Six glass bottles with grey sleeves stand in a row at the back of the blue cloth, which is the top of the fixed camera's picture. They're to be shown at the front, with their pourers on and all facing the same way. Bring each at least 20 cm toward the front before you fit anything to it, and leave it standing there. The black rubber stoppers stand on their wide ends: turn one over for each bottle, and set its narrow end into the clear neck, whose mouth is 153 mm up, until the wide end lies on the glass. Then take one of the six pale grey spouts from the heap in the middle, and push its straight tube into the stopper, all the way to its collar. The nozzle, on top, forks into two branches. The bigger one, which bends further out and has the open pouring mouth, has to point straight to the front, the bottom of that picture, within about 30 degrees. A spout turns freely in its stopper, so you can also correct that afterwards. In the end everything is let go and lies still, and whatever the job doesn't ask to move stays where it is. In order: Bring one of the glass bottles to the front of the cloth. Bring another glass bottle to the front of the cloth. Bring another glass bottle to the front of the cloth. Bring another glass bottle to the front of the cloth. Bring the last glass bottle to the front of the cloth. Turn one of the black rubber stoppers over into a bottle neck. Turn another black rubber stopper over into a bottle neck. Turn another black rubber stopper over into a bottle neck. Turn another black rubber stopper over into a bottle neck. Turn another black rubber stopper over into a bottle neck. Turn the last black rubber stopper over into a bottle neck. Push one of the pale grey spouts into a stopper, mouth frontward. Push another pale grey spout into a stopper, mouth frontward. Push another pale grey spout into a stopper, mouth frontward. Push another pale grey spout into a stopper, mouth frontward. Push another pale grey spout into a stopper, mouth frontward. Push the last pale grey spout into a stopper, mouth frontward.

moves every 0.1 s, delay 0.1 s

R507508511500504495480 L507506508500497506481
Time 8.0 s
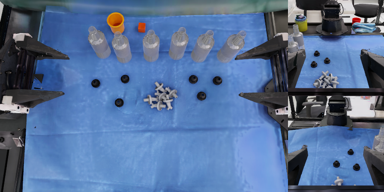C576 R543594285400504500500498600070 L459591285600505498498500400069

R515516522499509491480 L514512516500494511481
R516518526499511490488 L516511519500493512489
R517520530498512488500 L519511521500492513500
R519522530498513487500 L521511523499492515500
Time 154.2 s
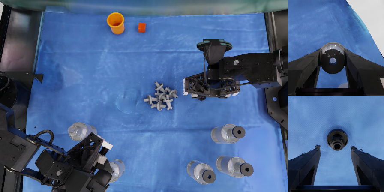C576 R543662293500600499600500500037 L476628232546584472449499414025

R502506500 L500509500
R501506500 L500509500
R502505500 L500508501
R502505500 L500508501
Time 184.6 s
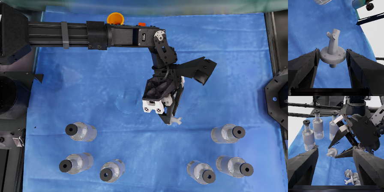C576 R557584276402515487487498599042 L515631266522562425452440436032

L513500474489506484490
L513500474489505484490
L514500474490504484490
L514499474490503484490
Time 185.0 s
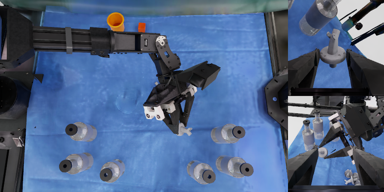C576 R557584276402515487487498599042 L521626258530547417433449446032

L514500474491502483490
L515498474491501483490
L516499473492500483490
L516499474492500483490
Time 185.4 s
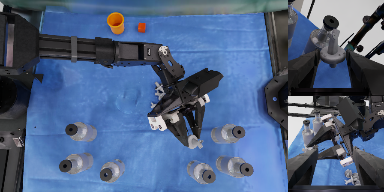C576 R557584276402515487487498599042 L527621250539531413421464451032

L516499474493499482490
L517497474494498482490
L517497475495497482490
L516497476495497484490
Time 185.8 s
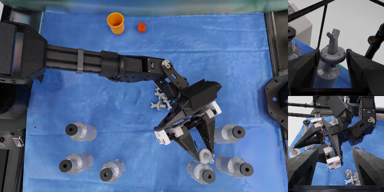C576 R557584276402515487487498599042 L533617243547516413414484451032

L512499481496498489490
L509505483496498492490
L507509485497498493490
L506511486497498494490
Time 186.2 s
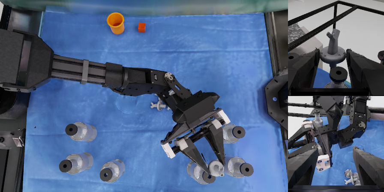C576 R557584276402515487487498599042 L537614238551506414414496448032

L503511488498499496490
L500513490
L498516493
L497518494498500501490
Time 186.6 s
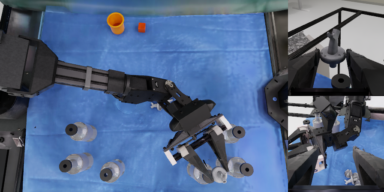C576 R557584276402515487487498599042 L538615235553502415415501447032

L496520493
L495520493
L496517494499501503490
L496515495499501503490
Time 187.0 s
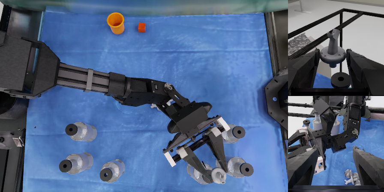C576 R557584276402515487487498599042 L538616234553501415415502447032

L497514497499501503490
L497514497499501504490
L497514497499501504490
L497511497499501503490
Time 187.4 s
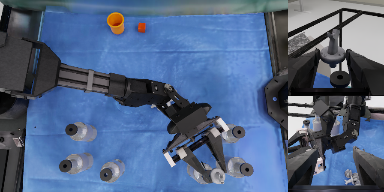C576 R557584276402515487487498599042 L538618234553501415415501447032

L498507497
L499503498
hold
hold
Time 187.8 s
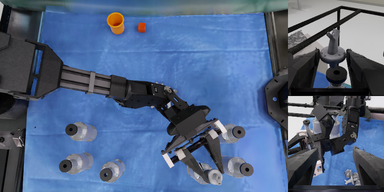C576 R557584276402515487487498599042 L537620233553501415415499447032

hold
L499502499
L498505498
L498507497
L498506497
L499503498
hold
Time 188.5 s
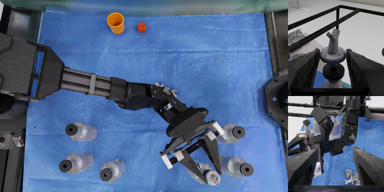C576 R557584276402515487487498599042 L536622232552501415415498448032

hold
hold
hold
hold
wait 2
